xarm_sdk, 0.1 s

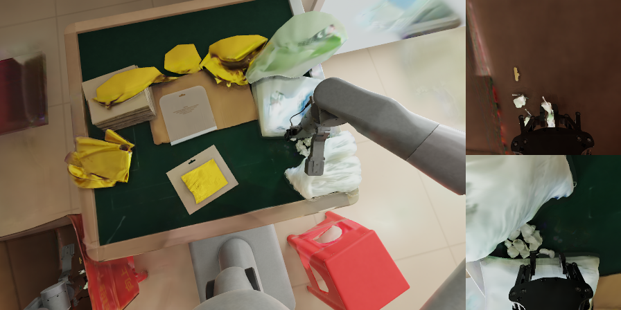R 415 -318 45, -1 0 -100, 17 99 0, 41. L 120 598 -241, 6 23 -97, 10 -97 -22, 14. Camera 284 -70 703, 19 -4 -98, -24 -97 -1
right.set_servo_cartesian([415.0, -318.1, 44.9, -179.9, -0.5, 170.3])
right.set_gripper_position(498)
left.set_servo_cartesian([120.2, 597.8, -241.5, -167.2, -4.8, 5.0])
left.set_gripper_position(170)

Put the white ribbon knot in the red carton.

right.set_servo_cartesian([415.1, -318.3, 45.0, -179.9, -0.5, 170.3])
right.set_gripper_position(507)
left.set_servo_cartesian([118.4, 599.9, -253.5, -166.1, -4.8, 4.9])
left.set_gripper_position(603)
